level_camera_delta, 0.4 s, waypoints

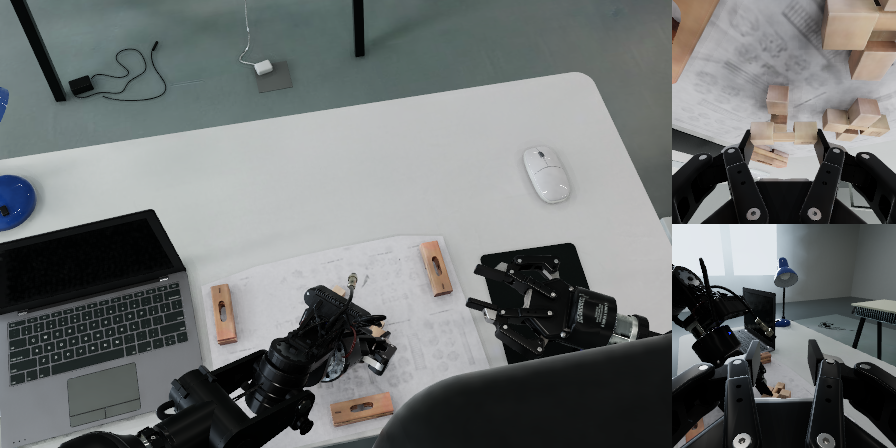R 185 751 282, -95 -1 31, 31 0 95, 45. L 47 923 281, 41 78 47, -82 10 56, 65. Camera 964, 0 90 44, 100 0 0

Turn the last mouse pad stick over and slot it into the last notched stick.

R500500500500500500501 L503500504478502496485
